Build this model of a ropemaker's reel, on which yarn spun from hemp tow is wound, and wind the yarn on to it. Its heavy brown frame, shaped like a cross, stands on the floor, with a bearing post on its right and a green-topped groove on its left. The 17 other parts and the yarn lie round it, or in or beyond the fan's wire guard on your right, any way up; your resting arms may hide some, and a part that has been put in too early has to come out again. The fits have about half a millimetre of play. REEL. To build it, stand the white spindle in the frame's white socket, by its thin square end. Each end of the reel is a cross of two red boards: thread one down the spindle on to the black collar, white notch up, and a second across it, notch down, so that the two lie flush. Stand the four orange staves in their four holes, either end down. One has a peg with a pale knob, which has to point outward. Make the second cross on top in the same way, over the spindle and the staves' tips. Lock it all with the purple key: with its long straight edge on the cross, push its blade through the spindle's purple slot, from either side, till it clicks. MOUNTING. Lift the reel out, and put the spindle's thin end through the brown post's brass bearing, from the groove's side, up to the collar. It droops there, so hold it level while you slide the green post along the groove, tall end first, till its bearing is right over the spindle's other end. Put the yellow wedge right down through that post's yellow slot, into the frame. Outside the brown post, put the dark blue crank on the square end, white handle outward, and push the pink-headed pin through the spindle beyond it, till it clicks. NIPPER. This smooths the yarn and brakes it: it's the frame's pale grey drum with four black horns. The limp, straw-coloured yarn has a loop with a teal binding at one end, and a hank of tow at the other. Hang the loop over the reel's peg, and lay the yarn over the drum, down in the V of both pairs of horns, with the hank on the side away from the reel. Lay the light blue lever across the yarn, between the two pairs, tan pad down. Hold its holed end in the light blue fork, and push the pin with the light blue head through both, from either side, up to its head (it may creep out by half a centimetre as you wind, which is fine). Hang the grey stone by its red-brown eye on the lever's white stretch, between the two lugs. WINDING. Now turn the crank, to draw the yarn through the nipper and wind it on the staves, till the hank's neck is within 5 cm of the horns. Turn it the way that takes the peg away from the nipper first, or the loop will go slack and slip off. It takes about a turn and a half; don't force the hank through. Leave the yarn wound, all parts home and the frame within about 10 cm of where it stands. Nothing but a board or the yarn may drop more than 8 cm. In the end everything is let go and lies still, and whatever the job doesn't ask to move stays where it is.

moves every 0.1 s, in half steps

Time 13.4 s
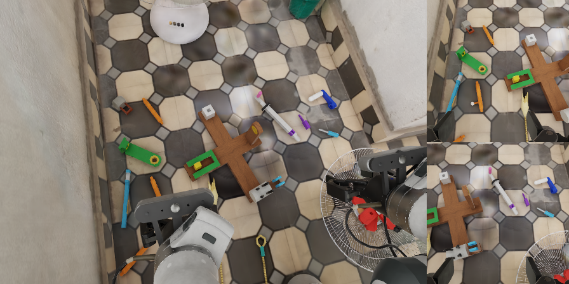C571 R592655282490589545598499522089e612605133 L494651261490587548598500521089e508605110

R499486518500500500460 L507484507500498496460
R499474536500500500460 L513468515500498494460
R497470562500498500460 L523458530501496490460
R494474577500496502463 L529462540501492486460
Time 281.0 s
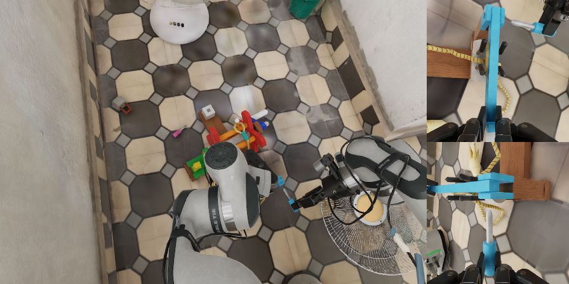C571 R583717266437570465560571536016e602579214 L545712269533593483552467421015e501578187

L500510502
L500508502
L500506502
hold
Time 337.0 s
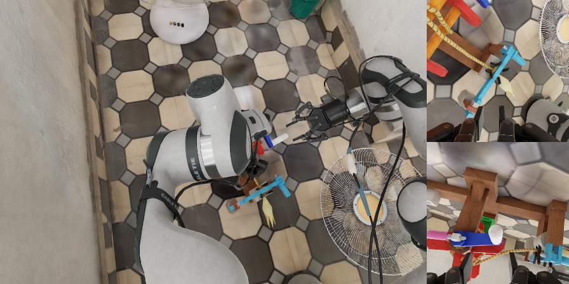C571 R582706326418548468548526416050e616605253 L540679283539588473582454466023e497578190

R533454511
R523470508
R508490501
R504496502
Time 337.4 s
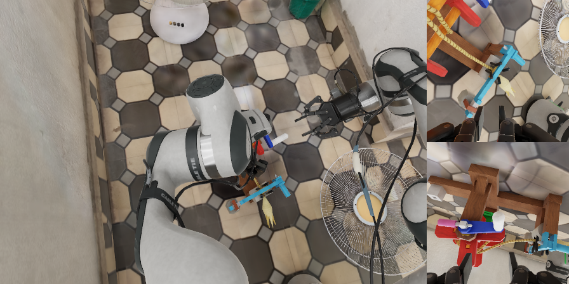C571 R586700328418548468548526416050e617605252 L540679283539588473582454466023e497578190

hold
hold
L500500500500500500537
L500500500500500500537
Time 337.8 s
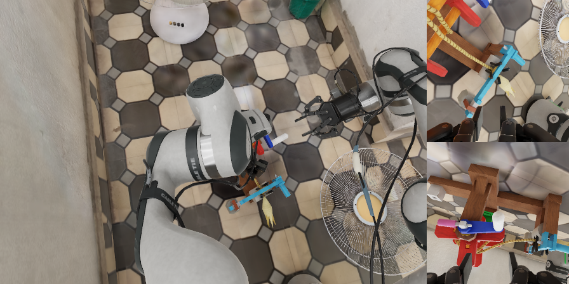C571 R586700328418548468548526416050e617605252 L540679283539588473582454466030e497578190

L500500500500500500534
L500500500500500500525
L500500500500500500516
L500500500500500500507
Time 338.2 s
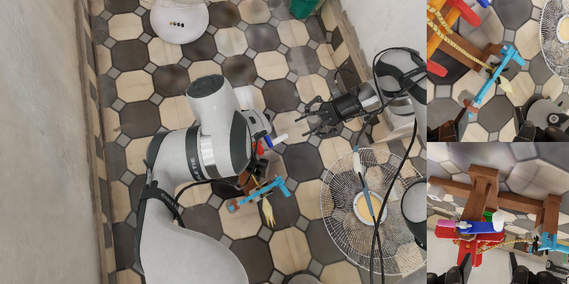C571 R587700328418548468548526416050e617605253 L540679283539588473582454466060e497578190

hold
hold
hold
hold
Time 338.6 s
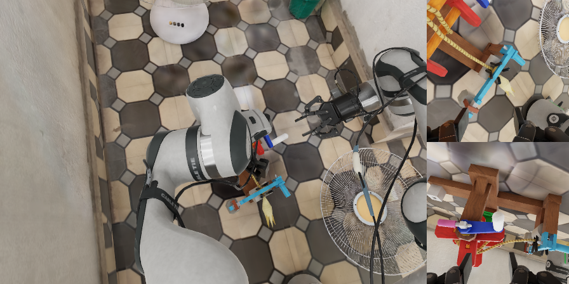C571 R587700328418548468548526416050e617605253 L540679283539588473582454466059e497578190

hold
hold
hold
hold
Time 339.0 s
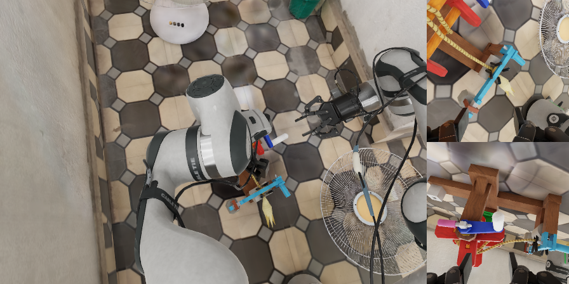C571 R587700328418548468548526416050e617605253 L540679283539588473582454466059e497578190

hold
hold
hold
hold
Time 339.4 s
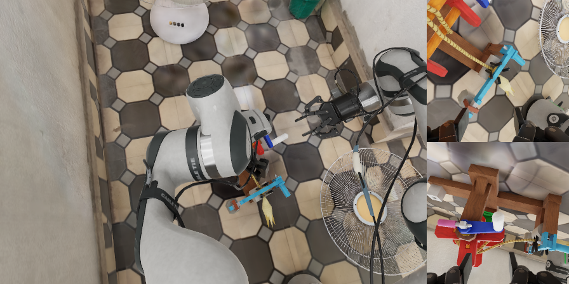C571 R587700328418548468548526416050e617605253 L540679283539588473582454466059e497578190

done
